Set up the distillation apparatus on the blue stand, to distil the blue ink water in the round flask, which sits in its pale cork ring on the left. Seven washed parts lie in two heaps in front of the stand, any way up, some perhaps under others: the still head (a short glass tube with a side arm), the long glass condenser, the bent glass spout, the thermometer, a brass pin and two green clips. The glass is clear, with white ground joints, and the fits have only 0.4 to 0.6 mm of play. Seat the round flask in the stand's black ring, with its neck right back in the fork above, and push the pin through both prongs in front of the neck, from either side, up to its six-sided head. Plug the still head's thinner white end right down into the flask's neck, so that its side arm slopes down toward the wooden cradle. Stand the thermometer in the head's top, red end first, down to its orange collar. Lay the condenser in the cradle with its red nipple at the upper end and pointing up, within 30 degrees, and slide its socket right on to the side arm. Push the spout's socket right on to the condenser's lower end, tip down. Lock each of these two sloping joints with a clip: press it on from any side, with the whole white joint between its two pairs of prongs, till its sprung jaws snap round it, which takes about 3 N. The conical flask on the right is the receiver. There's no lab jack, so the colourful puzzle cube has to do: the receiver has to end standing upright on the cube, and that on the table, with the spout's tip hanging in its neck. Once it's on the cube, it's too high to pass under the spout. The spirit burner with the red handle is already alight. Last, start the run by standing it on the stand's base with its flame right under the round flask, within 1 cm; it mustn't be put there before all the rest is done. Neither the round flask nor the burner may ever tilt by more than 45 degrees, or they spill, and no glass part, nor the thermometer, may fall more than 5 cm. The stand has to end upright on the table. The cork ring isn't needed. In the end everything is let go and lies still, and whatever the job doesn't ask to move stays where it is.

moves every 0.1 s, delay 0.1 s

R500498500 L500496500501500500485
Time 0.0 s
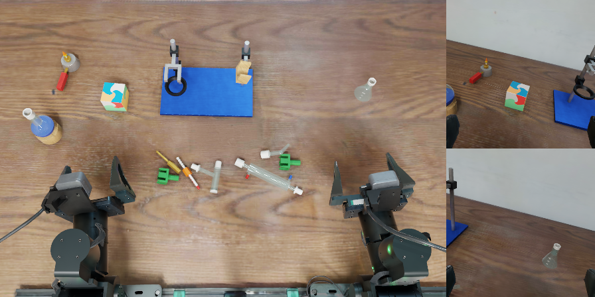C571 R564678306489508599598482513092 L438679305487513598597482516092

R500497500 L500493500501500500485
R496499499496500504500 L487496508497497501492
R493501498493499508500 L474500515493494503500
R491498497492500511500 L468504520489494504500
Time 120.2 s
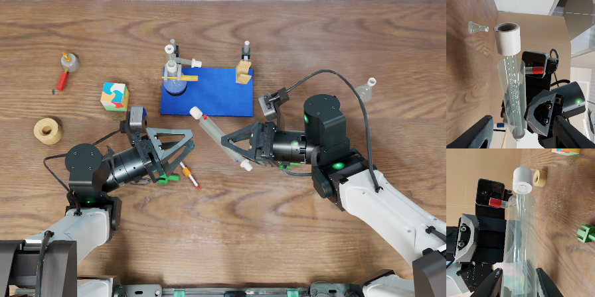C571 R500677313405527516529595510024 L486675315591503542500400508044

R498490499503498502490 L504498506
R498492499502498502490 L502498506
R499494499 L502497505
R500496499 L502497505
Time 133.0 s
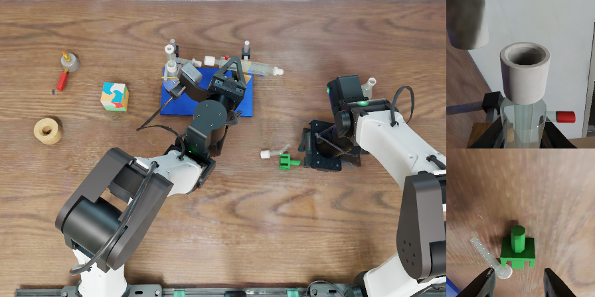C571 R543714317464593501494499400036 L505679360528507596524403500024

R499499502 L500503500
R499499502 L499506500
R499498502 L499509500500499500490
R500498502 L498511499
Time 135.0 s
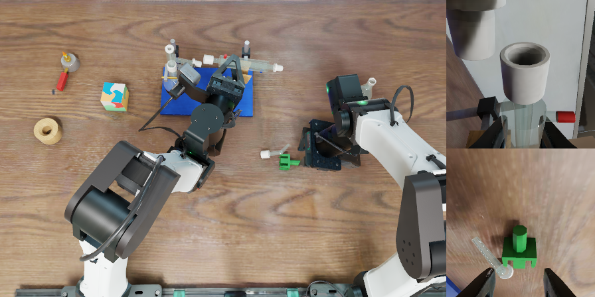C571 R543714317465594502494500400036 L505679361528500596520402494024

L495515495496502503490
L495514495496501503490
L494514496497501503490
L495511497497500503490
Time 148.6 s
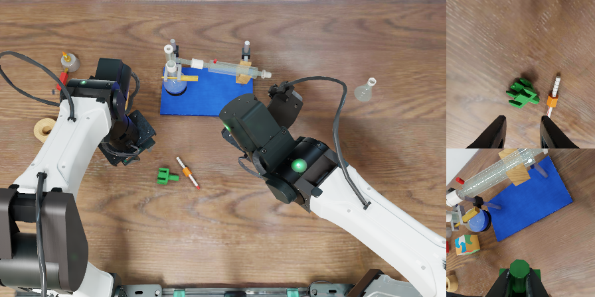C571 R506670324480569570577555468011 L456704315514598490579495561026

R480446514526492488490 L489508500494505505500
R481445512526494488490 L493504504498503503500
R482444511526495488490 L495503503
R483453519523497487490 L495503503
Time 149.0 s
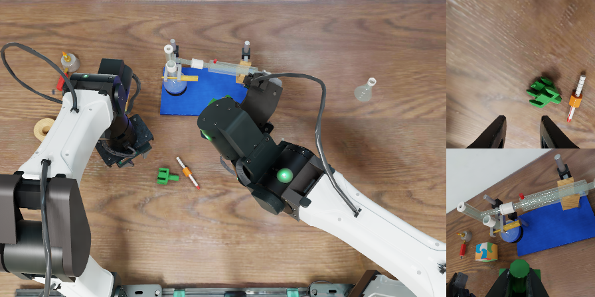C571 R498658327478553582584553489011 L454705314510598486582499557026

R484461526521499486490 L496503503
R492477536517502487490 L496503502
R498488541513504488490 L498503501
R503493544510506489490
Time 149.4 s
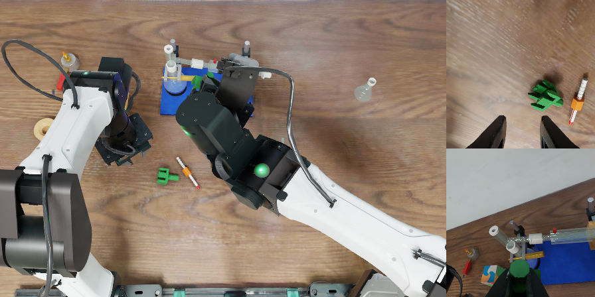C571 R492653334481541589589545498011 L454705315509598485582501557026

R507489535508505492490
R506490534508504493490
R503491537509504494490
R502495541508504494490
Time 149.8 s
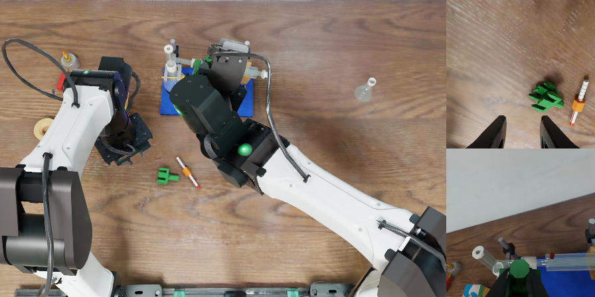C571 R491657345487537592593537498011 L453705315509598484582501557026

R503502537506504493490
R503500531506503494490
R503494525506503496490
R502493516505502497490
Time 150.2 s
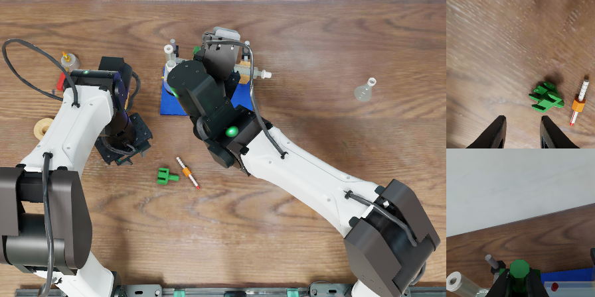C571 R491664355492535593595530496011 L453706315509598484582501557026

R502492510504501498490
R501492507503501499490
R501494505
R501497504502501499490
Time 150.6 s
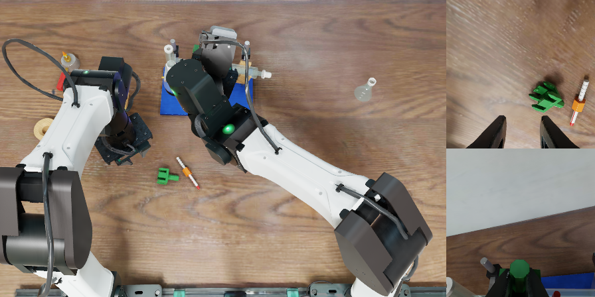C571 R490665356493534594596529497011 L453706315509598484582501557026

R501498503
R501500503501501498490
R502503503
R502502502
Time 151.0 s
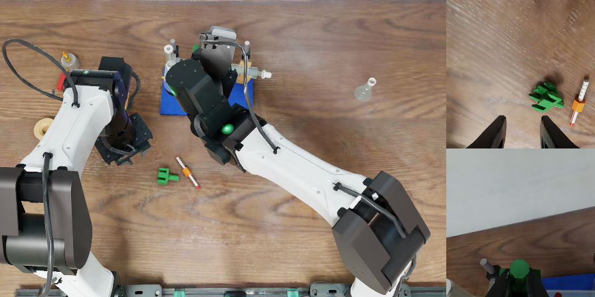C571 R490666357493534594596529496011 L453706315509598484582501557026

R502499502
R502497502
R502497502
R502497502
R502498502
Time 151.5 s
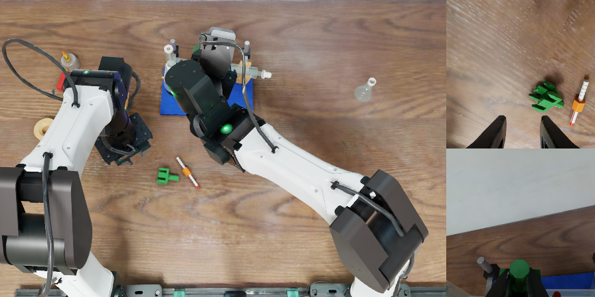C571 R490666357494534594596528496011 L453706315509598484582501557026

R501498502
R501498501
R501498501
R500497501
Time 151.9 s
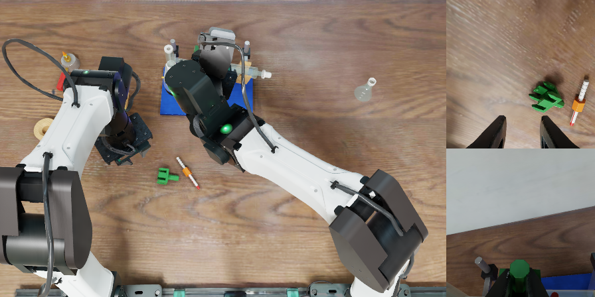C571 R490666357495534594596527496011 L453706315509598484582501557026

R500498501
R500498501
R500498501
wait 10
R498501499
R496503498
R496505498
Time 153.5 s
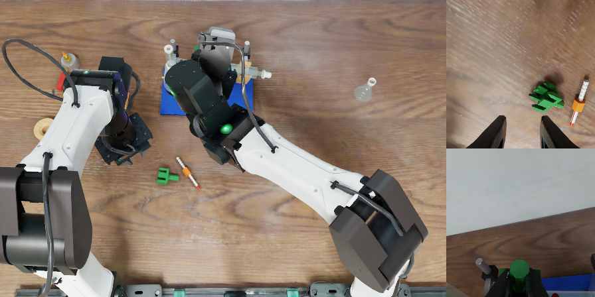C571 R490666357495533594596527496011 L453706315509598484582501557026

R496508498
R496507497
R497505497
R499504497
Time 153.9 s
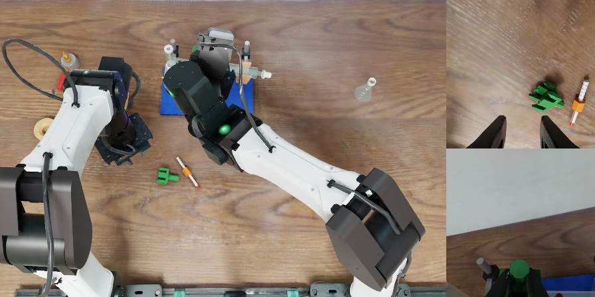C571 R490667357494533594596527496011 L453706315509598484582501557026

R499504498
R499504498
R499504498
R499504498
R500503498
R500503498
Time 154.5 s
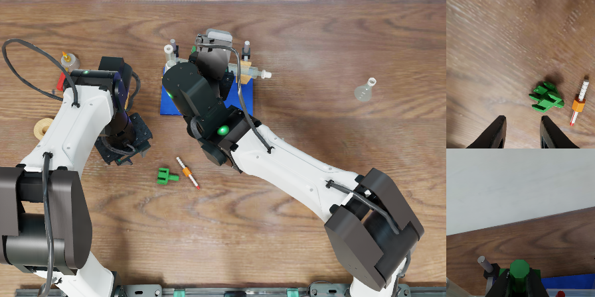C571 R489667357495533594596527496011 L453706315509598484582501557026

R501503499
R501503499
R501503499
R501503499
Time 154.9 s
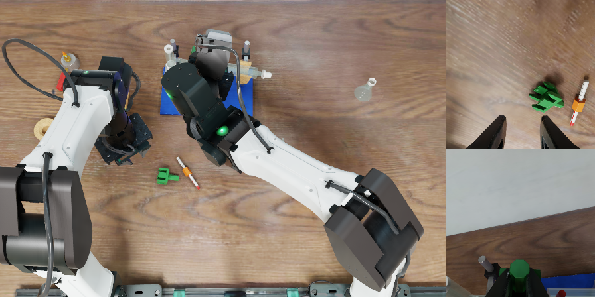C571 R489667357495533594596527496011 L453706315509598484582501557026

R501503499
R500501500
R500500500
hold
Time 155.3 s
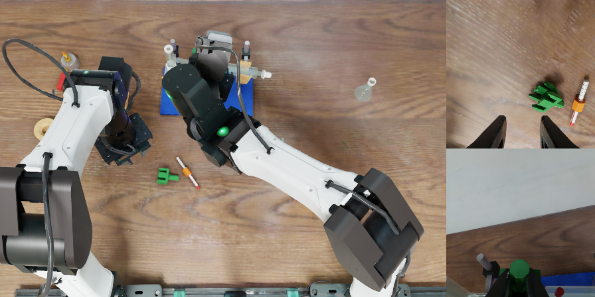C571 R489668357495533594596527496011 L453706315509598484582501557026

hold
R500502500
R499504500
R499507500
R499509500
R499510500
R498509500
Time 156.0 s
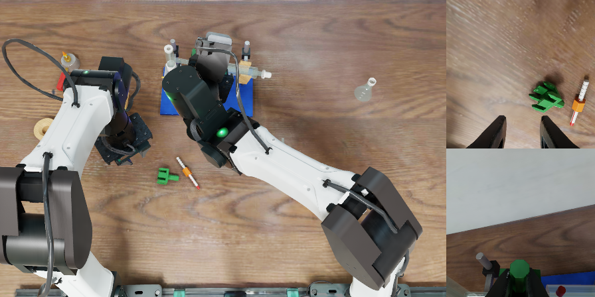C571 R489669357495533594596527496011 L453706315509598484582501557026

R498508500
R498509499
R498510499
R498512500
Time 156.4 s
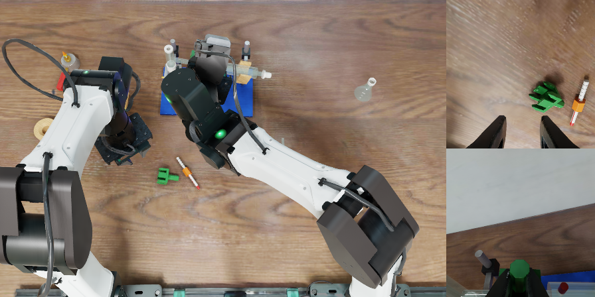C571 R489671357495532595596528496011 L453706315509598484582501557026

R497514499
R497516499
R497515499498498498490
R497515499497498498490
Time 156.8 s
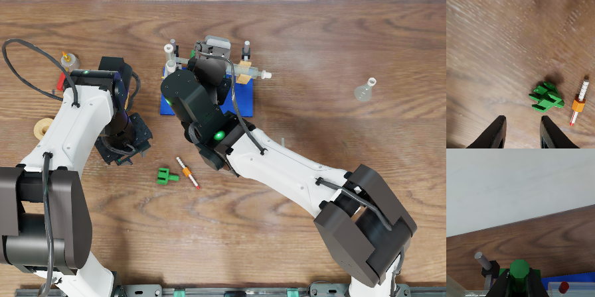C571 R488671357496530595596529495011 L453706315509598484582501557026

R497514499497498498490
R497514499497498498490
R497514499497497498490
R497514499497498498490
R497513499497498498490
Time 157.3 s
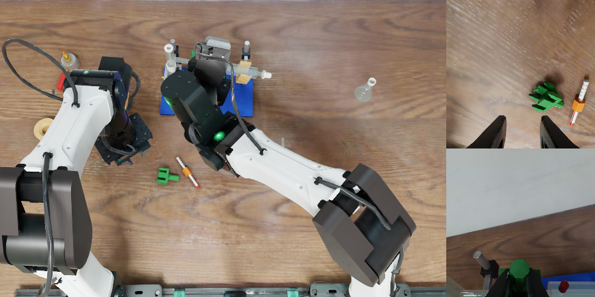C571 R488672357496531595596528495011 L453706315509598484582501557026

R498507499
R499502499
R499502499
R500501499499499499505
R500500499
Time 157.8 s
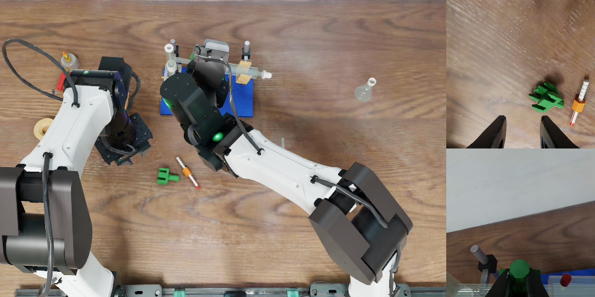C571 R488674357496532595596528495011 L453706315509598484582501557026

R500500499499499499508
hold
R499498499499499500509
hold
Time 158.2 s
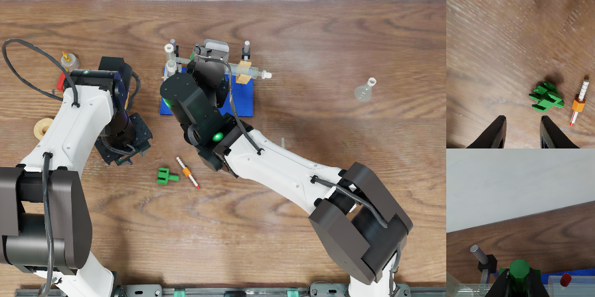C571 R488674357496532595596528495012 L453706315509598484582501557026

R499498499500499500514
R499498499
R499496500501499501520
R498496500500499501514
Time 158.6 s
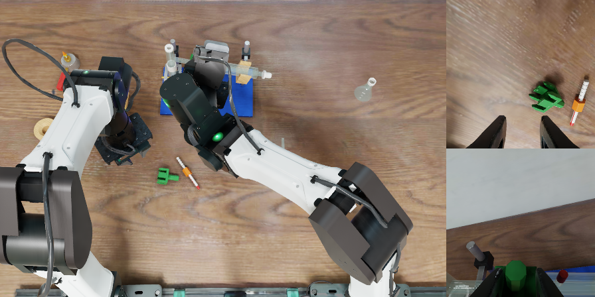C571 R489675357497533594596526494028 L453706315509598484582501557026

R498495497500499501507
R499494494
R499494495
R499494495
R499494495
R499494495
R499494495
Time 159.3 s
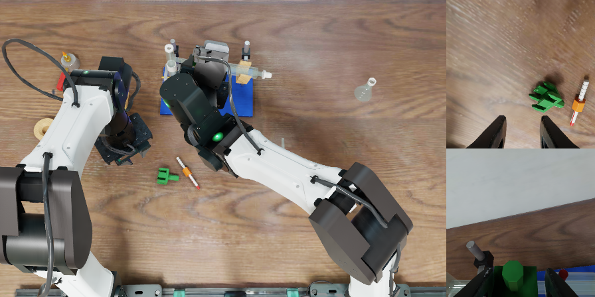C571 R488675357496534594596526495038 L453706315509598484582501557026

R499494496
R499494498
R504488502503502502500
R505487504504503502500
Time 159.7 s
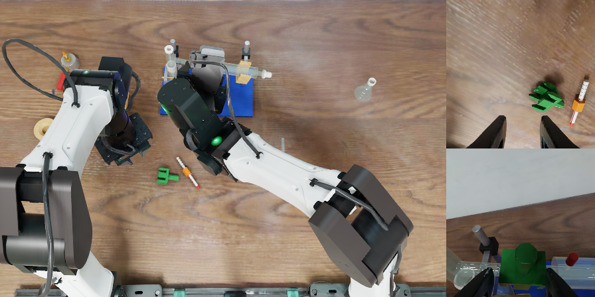C571 R487677354493536593597525498038 L453706315509598484582501557026

R505487504503503502500
R505488503503503502500
R505489503503502502500
R503491502502502502500
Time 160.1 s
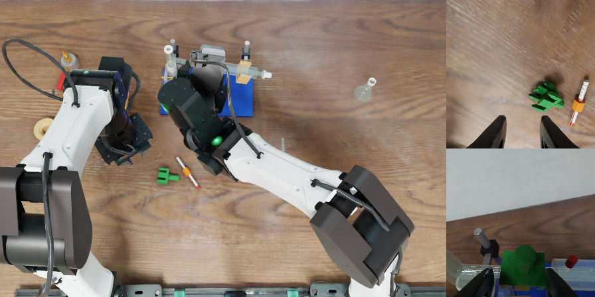C571 R487675354493535594597526497038 L453706315509598484582501557026

R502496501
hold
hold
hold
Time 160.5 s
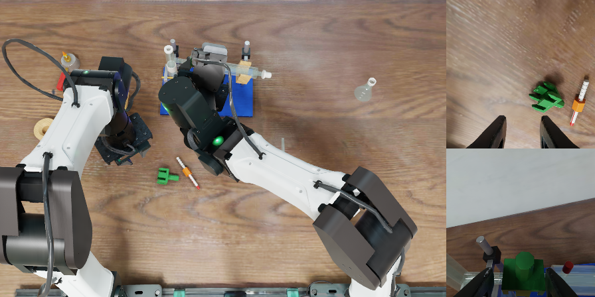C571 R487674354494533594596527497038 L453706315509598484582501557026

R500500496
R501498490
R501496484
R502496479
R502500477498499498500 L514502500
R505503478498499497500 L529505500
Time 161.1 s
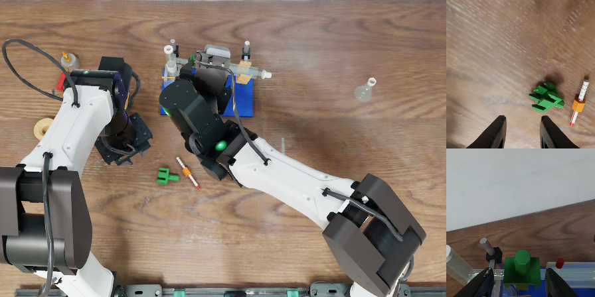C571 R488670351494532594596529496038 L453706315509598484582502557026

R508505480498500497500 L541507500500500499500
R506506484498500497500 L536507500
R514507486496499497500 L537508500500498498500
R523509487494499497500 L540508501500498497500
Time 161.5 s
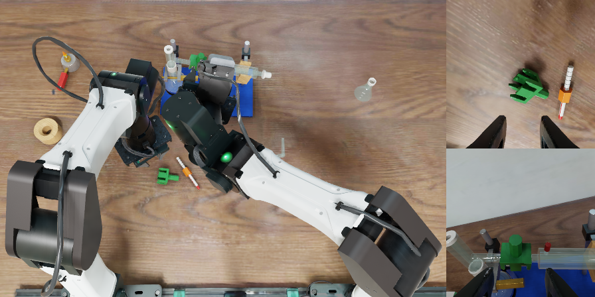C571 R491669345495533594596527496038 L464707314508598483584502554026

R529510487493499498500 L547509500500498496500
R533510488493498498500 L539512496499498497500
R538513488492497497500 L529514493498497498500
R538515487491496496500 L521516490496497500500
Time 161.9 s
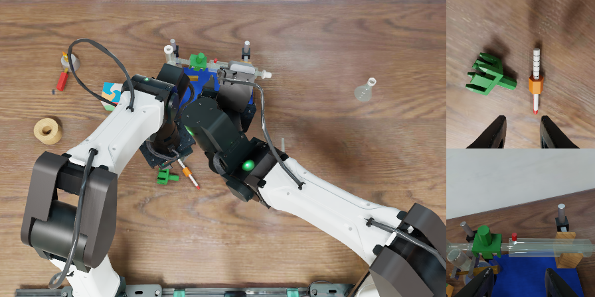C571 R502669341496538592597525494038 L476711314510598484585500553026

R537515486490495496500 L513516493497496500500
R536516485490495495500 L506515497498496501500
R535516485490494495500 L501512500500496501500
R535517485490494494500 L500510498
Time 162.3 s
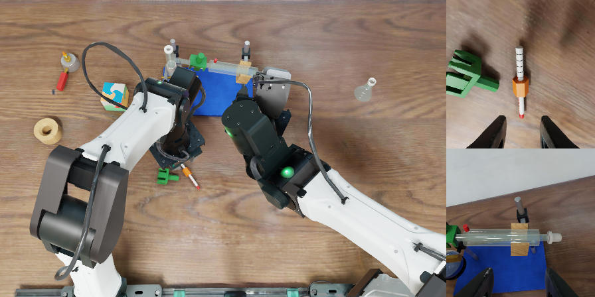C571 R517670336497545589597523492038 L479714315510598485583500555026

R535517485490493494500 L499508495
R535518485490493494500 L499508493497499501500
R534518484489493494500 L499508493
R534518484489493494500 L499508494
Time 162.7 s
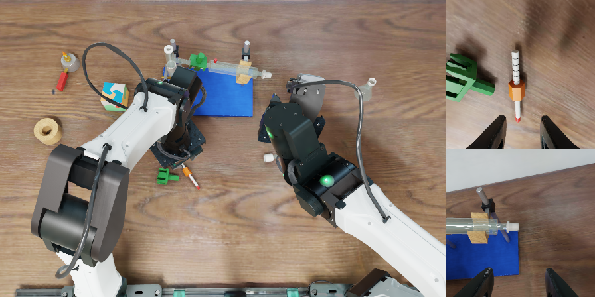C571 R531671332498552585598519491038 L479714315510598485583500556026

R533517485490492495500 L499506494
R533517485490492495500 L499505494
R532518484489492495500 L500504496
R531518484489491495500 L500502498
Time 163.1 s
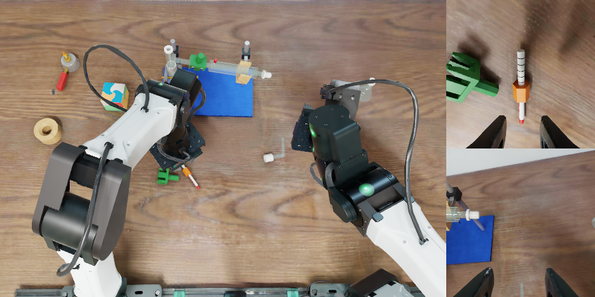C571 R544672328499558582598516491038 L479715314509598483583502556026

R531518484489491495500
R531518484489490495500
R530518484489490495500
R529513486490489495500
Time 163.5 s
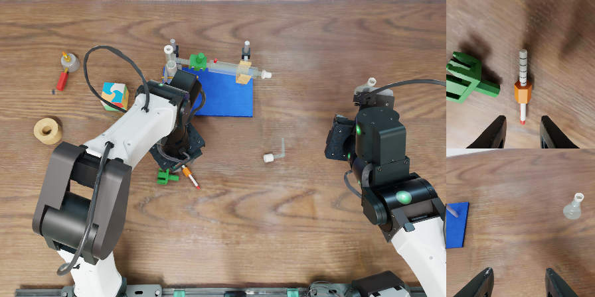C571 R560674323501565576599510489038 L478716314509598483582502557026

R529508488492489496500
R527503491493489497500
R513499496496489498500
R507500497497489498500
